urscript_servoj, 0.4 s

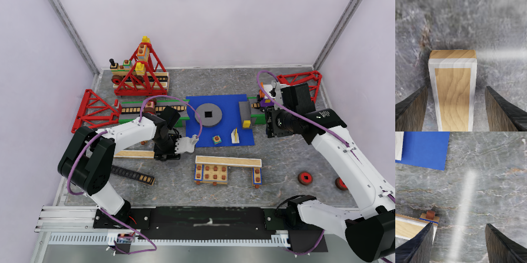R joints 16 67 61 -49 4 5, 271 -235 182, 57 11 -81, 17 -98 -1, 42. L joints -30 97 57 -44 9 62, 249 169 18, -1 -17 -98, -100 5 0, 46. Camera -110 4 850, 49 3 -87, 1 -100 -3
servoj([0.2791, 1.1757, 1.0668, -0.8486, 0.0673, 0.0931]) # right
rq_move(130) # right
servoj([-0.5155, 1.7008, 0.9909, -0.7753, 0.1562, 1.0904]) # left
rq_move(119) # left

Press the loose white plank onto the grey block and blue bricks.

rq_move(131) # right
servoj([-0.5170, 1.7084, 0.9945, -0.7688, 0.1473, 1.0748]) # left
rq_move(125) # left
